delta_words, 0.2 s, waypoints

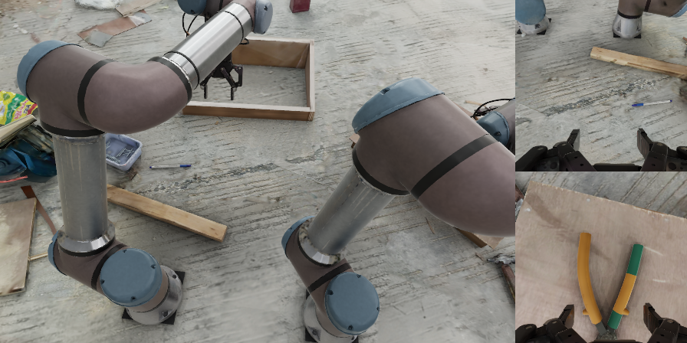R 666 754 519, 15 98 11, -83 7 55, 87. L -101 709 706, -3 87 -50, -100 0 6, 76. Camera 920, 2 85 53, 100 -3 0

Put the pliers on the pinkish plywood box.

R left 1 up 14 near 2 tipaway 0 open 1 L up 1 tipaway 0 open 1
